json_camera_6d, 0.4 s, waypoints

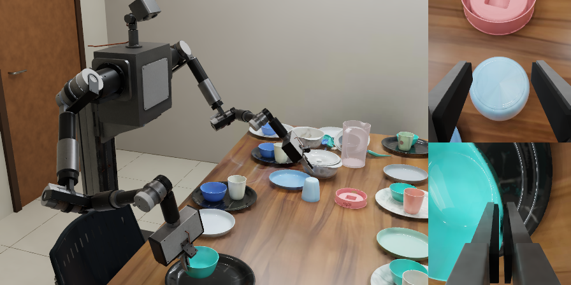R -78 350 1333, 17 83 52, -65 50 -58, 2. L 400 107 1951, 63 76 14, -21 34 -92, 35. Camera 907, 0 -94 -34
{"right": {"position": [-0.078, 0.350, 1.333], "rotation": [0.743, 0.238, -0.626, -0.647, 0.498, -0.578], "gripper": 0.002}, "left": {"position": [0.400, 0.107, 1.951], "rotation": [0.747, -0.550, -0.373, -0.209, 0.339, -0.917], "gripper": 0.035}}

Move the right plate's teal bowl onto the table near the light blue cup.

{"right": {"position": [-0.078, 0.324, 1.323], "rotation": [0.738, 0.239, -0.631, -0.652, 0.495, -0.575], "gripper": 0.000}, "left": {"position": [0.400, 0.107, 1.951], "rotation": [0.746, -0.550, -0.374, -0.211, 0.338, -0.917], "gripper": 0.035}}
